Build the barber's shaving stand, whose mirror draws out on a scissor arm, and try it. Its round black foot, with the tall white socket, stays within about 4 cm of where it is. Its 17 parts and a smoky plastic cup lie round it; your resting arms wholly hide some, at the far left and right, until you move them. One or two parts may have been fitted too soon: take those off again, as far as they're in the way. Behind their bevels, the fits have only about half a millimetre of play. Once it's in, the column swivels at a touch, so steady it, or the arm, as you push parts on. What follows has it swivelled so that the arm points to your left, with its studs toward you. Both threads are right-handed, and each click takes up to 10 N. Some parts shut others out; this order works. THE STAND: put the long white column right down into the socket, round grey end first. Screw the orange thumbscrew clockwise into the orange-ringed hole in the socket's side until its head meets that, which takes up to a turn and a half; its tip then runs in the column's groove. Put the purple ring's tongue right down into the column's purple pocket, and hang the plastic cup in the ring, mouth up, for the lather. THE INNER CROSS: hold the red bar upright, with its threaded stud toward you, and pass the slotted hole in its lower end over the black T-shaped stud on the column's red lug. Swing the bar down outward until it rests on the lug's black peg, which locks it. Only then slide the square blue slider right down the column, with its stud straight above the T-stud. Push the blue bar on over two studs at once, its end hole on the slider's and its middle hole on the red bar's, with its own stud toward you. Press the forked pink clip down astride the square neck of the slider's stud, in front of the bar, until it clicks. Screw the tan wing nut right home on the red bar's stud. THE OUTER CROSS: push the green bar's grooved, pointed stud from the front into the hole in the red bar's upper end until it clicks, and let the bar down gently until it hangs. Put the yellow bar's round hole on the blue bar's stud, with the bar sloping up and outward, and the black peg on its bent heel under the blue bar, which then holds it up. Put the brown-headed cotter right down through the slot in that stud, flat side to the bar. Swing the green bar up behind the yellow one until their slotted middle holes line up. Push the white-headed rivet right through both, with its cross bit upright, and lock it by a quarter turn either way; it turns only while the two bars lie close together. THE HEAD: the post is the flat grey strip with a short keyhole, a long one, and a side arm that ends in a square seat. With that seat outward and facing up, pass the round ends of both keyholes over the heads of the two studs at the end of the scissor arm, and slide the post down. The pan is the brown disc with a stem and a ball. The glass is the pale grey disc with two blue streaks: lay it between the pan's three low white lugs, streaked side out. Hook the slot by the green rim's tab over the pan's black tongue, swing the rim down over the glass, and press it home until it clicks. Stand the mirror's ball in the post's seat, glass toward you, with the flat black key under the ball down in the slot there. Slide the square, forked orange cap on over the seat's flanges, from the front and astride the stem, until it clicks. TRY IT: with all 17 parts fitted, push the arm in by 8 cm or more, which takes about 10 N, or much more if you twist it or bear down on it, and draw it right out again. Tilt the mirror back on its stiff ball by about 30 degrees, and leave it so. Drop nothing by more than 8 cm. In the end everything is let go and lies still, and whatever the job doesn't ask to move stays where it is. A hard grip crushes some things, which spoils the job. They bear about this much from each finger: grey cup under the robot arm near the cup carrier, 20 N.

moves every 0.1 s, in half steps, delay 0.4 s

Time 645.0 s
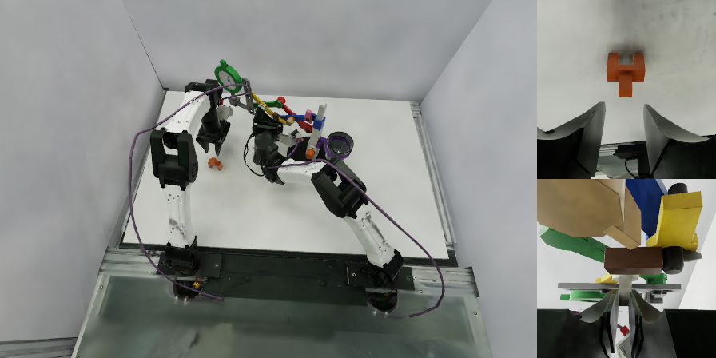C562 R491684423513493599499600507012 L448710395499600500596501471039

L501494490494504502500
L502496492494504502500
L502502492494502500500
L500502494
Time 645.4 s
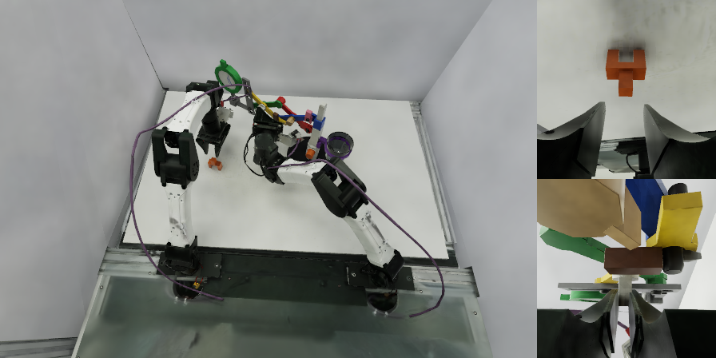C562 R491684423513493599499600507012 L447710394498600497595501470039

hold
hold
hold
hold
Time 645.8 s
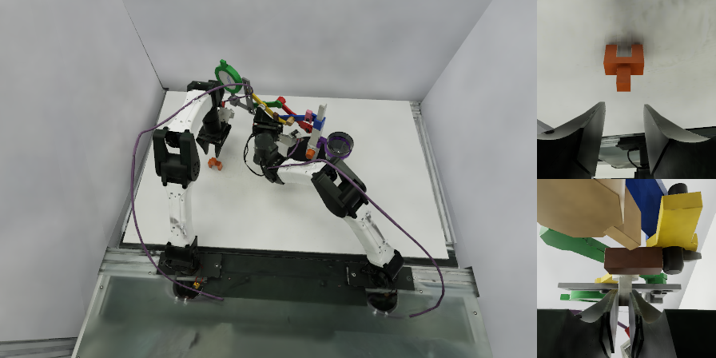C562 R491684423513493599499600507012 L448710393498600495595501468039

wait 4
L498516502
L498530502
L498540500
L498540494
L500536494
L500532496
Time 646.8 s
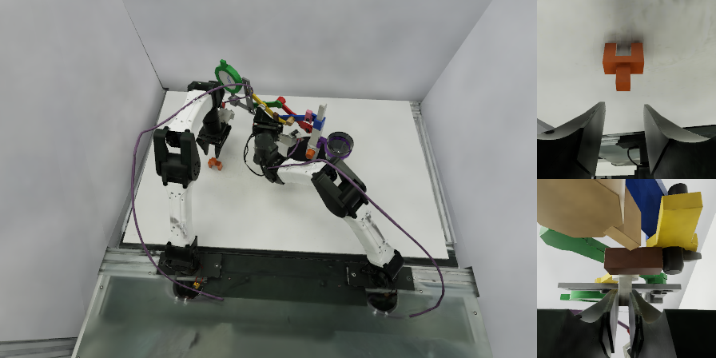C562 R491684423513493599499600507012 L447710393497600494595500468039

L500530496
L498530494
L498528494
L498530494
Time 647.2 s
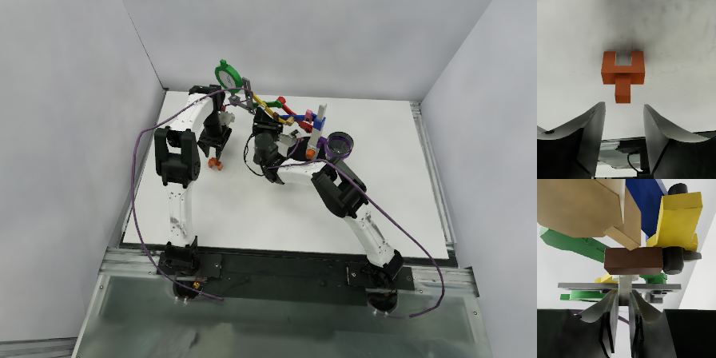C562 R491684423513493599499600507012 L447714393497600494595500468039

L498526494
L498522494
L500518492
L499516490
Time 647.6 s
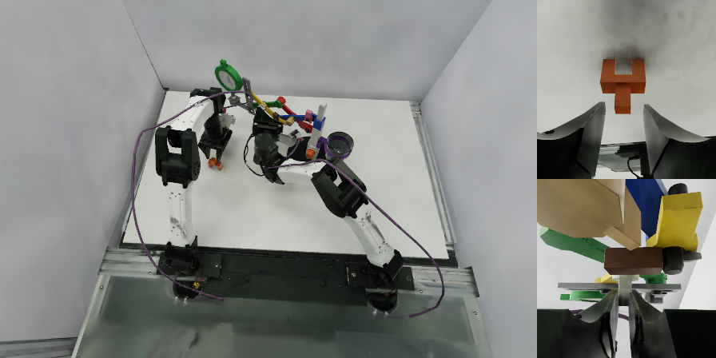C562 R491684423513493599499600507012 L447717393497600494595500468039

L499514488
L497514488
L497510490
L500504496
